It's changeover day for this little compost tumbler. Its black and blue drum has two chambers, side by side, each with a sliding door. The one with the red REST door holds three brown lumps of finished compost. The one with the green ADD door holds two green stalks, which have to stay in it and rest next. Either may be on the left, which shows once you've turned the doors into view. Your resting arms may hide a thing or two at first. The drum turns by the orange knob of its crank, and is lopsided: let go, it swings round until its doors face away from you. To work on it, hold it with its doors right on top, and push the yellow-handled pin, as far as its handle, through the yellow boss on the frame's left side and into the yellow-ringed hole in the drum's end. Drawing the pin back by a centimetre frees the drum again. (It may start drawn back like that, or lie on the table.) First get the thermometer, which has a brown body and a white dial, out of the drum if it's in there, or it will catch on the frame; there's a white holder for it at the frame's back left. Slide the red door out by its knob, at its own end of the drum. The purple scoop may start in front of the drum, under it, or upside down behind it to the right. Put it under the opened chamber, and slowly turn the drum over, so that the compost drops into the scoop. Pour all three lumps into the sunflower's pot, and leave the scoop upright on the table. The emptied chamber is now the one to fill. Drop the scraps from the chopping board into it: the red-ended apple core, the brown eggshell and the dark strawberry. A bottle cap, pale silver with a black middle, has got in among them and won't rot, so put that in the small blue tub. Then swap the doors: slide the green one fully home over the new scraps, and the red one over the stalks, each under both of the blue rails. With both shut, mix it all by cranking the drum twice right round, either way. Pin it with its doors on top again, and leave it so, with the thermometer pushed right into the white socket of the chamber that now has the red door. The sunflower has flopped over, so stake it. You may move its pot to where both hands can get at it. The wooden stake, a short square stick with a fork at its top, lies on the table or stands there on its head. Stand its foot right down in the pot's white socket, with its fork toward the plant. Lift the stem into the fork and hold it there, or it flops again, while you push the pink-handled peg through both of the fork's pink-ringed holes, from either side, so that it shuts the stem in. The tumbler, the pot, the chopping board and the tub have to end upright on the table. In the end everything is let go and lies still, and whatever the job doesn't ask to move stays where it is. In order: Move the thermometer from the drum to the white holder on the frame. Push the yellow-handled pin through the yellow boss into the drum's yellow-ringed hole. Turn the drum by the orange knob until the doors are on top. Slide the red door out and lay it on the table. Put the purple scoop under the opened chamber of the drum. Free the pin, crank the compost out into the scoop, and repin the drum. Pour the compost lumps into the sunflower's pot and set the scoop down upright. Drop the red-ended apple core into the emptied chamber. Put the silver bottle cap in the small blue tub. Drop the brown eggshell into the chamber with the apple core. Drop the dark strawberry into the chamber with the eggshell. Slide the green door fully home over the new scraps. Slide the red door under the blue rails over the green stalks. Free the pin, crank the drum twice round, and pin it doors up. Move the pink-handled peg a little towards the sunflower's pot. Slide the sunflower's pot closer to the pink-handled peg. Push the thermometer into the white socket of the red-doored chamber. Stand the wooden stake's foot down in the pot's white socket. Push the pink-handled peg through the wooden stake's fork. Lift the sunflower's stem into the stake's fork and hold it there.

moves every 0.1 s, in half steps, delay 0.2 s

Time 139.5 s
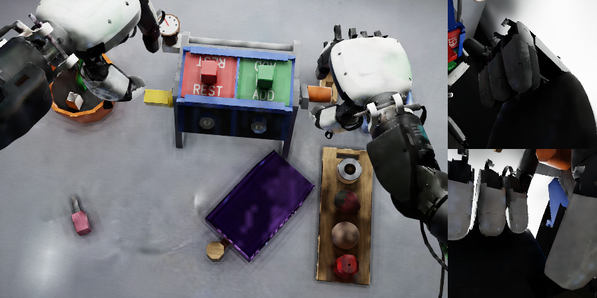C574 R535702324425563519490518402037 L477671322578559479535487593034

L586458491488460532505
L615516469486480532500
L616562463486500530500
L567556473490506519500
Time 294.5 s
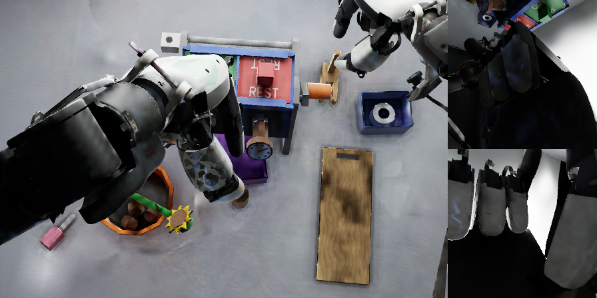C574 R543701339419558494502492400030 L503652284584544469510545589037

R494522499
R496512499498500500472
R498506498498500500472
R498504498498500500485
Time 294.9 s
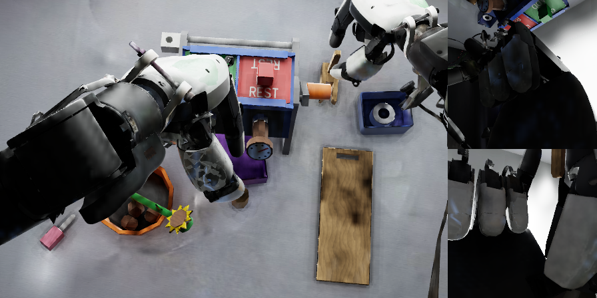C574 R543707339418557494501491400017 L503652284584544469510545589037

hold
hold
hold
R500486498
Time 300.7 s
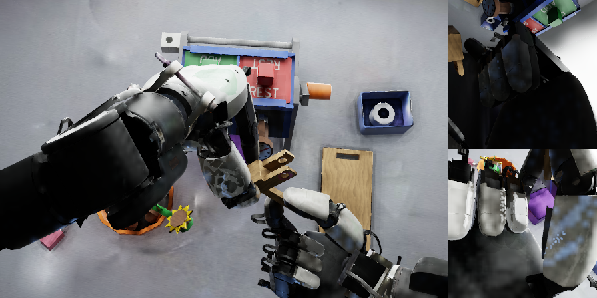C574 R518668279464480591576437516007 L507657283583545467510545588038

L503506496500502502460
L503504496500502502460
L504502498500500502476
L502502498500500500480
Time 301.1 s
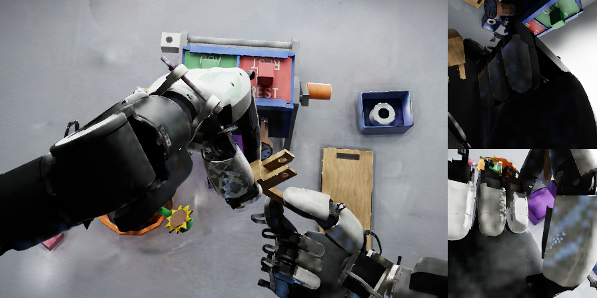C574 R518668279464480591576437516007 L508658283583545467510545588024

L502502498500502500480
L502502498500502500480
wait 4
R500498500498498500526
R500498500500500500526
R500498502502500500518
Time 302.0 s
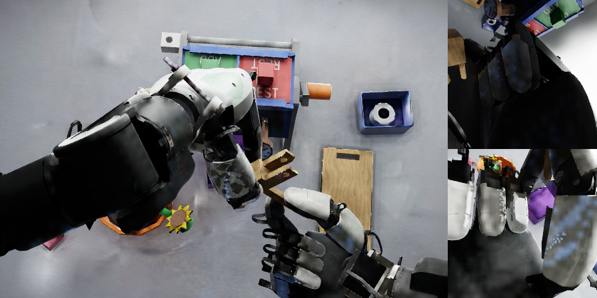C574 R518669279464481591576437516008 L508658283583546467510545589024

R502502502498500500512
R500502500498500500508
R500500500500500500506
R500500500500500500505
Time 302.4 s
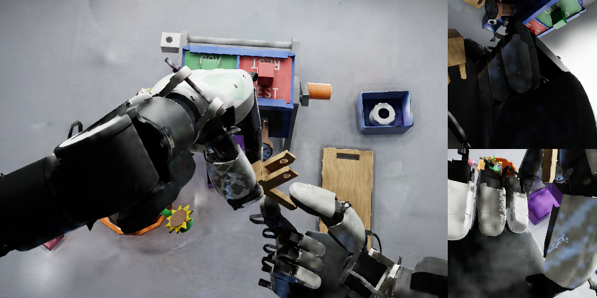C574 R518668279464481591576437517021 L508658283583546467511545589024

R500500500500500500505
R500500500500500500505
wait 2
R506508497
R514514496
R527530492 L475484511508502503490
R535542489 L452470522519504506490
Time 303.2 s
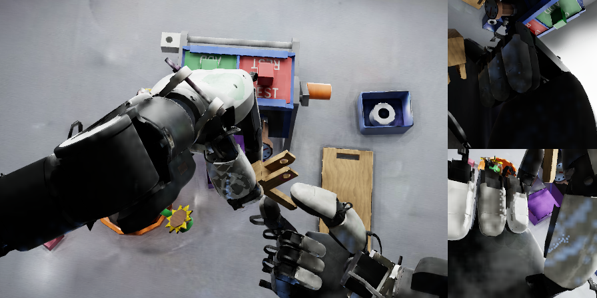C574 R518668278464480591576437516023 L508658283583546467511545589024

R533540492513498472506 L429502545537516519490
R530532498527496444505 L413544560547528534490
R519510504546494432507 L407566542537538540490
R507492507558492432506 L406570522530542543490
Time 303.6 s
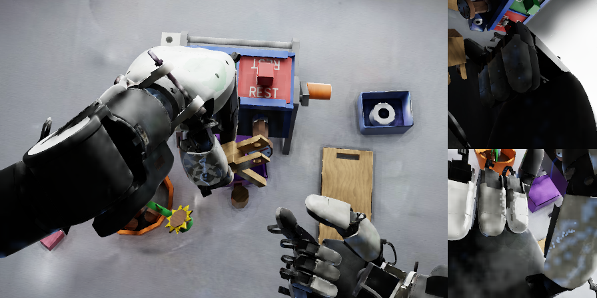C574 R523676276460479589568428514024 L499657289572562469517528595024

R496494501560488434507 L402568509526544543490
R491500495560488434506 L400566493522546544490
R492496497562490436507 L401566480518550544490
R492488501565490441506 L400568475516556546490
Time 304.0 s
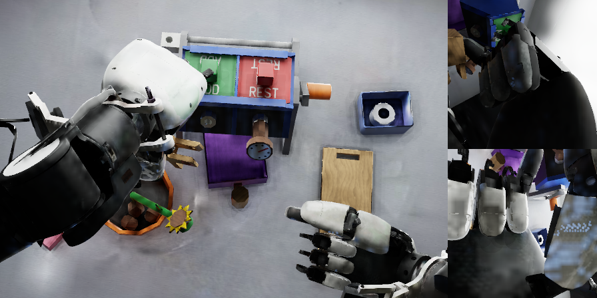C574 R524677276440471575526405484026 L480670295536588468542515590024

R492488501567490443507 L433568480507526521490
R492494497569488439506 L464566488498494496490
R489498493567488441507 L481540496496494497490
R489498493568488445506 L489516495
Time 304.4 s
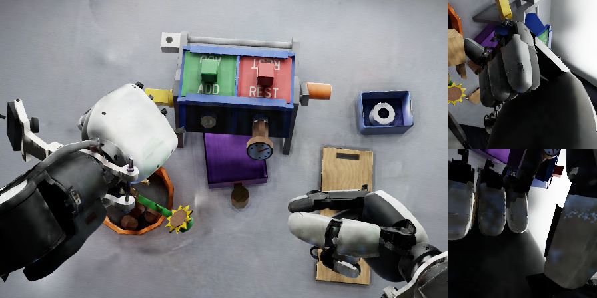C574 R523677276421472555489419443029 L467683291509595471560518578024

R491502491568488445507 L496502502
R490506487568488445507 L496500502
R490508487570490449506 L496500502
R490510487571490453506 L496500502
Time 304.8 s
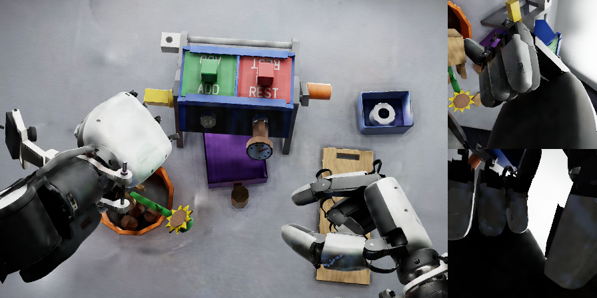C574 R523677276408486537470466411032 L465687290510594469560520578024

R491516491564492464505 L496500502
R492520497555496475505
R494518499530498486500
R493512495508500497500
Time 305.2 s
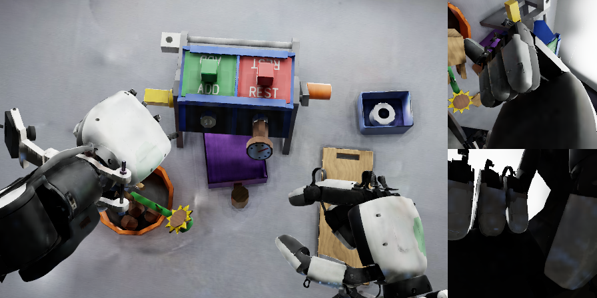C574 R522677275404501528473522406034 L465686291510595469559519578024

R496506497
hold
hold
hold
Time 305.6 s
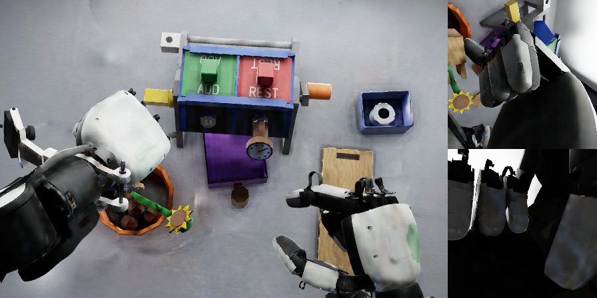C574 R521679274404503528474530408034 L465686291510595469559519578024

L500500502502500502490
L502502502504500503490
L504504499
L504504498
L506502497
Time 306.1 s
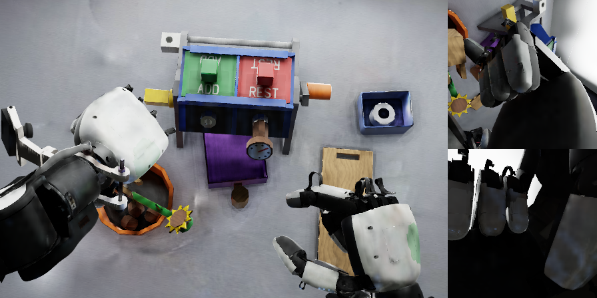C574 R521679274404503528474530408034 L464686292509595472558518579024

L506502497
L504502498
L504500499
hold
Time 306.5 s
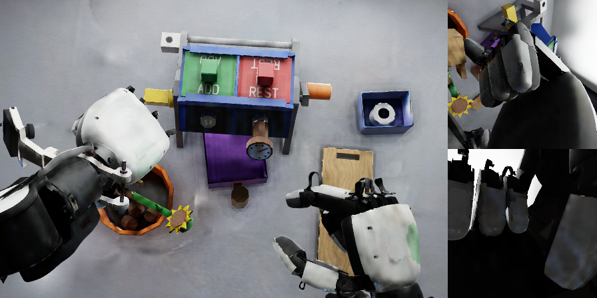C574 R521679274404503528474530408034 L465686292509595471559518579024

hold
hold
hold
hold
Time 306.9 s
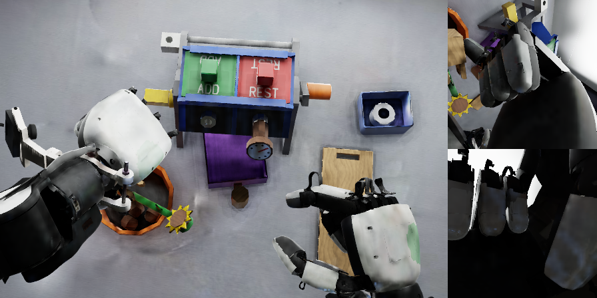C574 R521679274404503528474530408034 L465687292509595471559518579024

L499502496
L501504494502500498490
L501512496
L498520496
L496520499
L498516498
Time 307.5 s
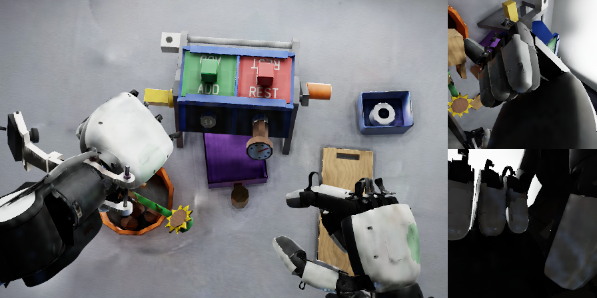C574 R521679274404503528474530408034 L465688291510596472559517579024

L498510500
L500508500
L500504500
hold
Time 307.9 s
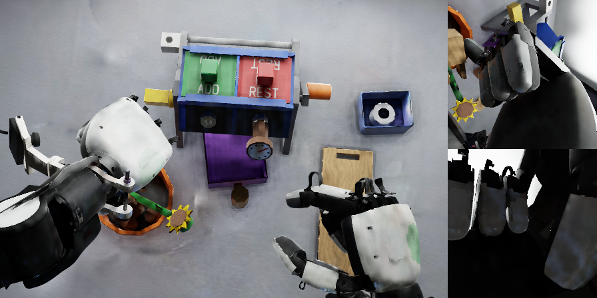C574 R521679274404503528474530408034 L465691291510596472559517579024

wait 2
L500516500
L500530500
L499532496
L499526496
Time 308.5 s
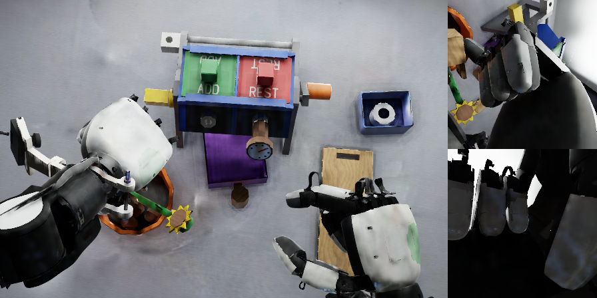C574 R521679274404503528474530408034 L465692291510596473559516579024

L500518498
L498512498
L500506500
hold
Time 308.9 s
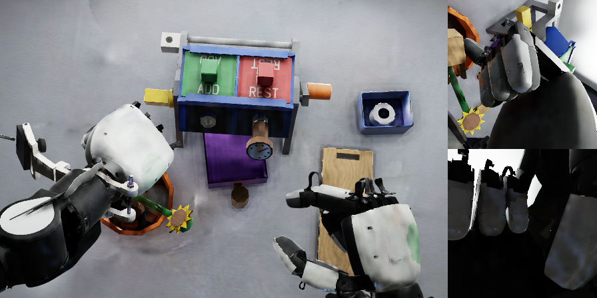C574 R521679274404503528474530408034 L465696291510596472559517579024

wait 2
L500502500498500502520
L500502500498500502520
L502500500500498500516
L500500500500500500509
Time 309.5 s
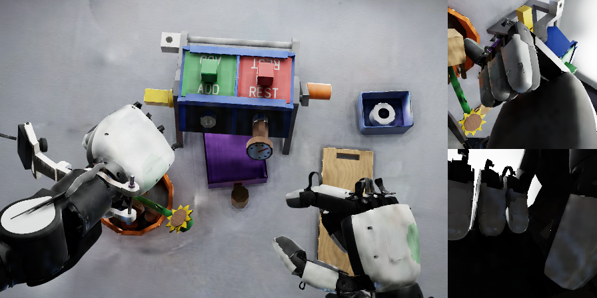C574 R521679274404503528474530408034 L466697291509595472560518578028

L496500499500500500507
L498500498500500500505
L498498500500500500505
L498498500500500500505
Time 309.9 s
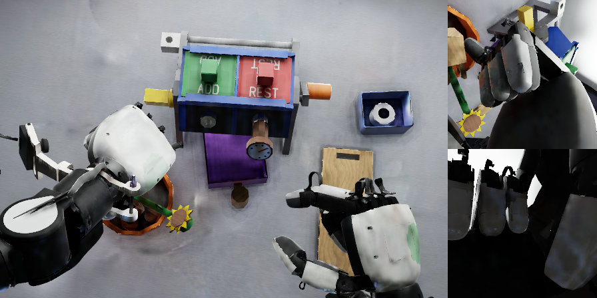C574 R521679274404503528474530408034 L465697291510595471559518579032

L498498500500500500505
hold
hold
hold
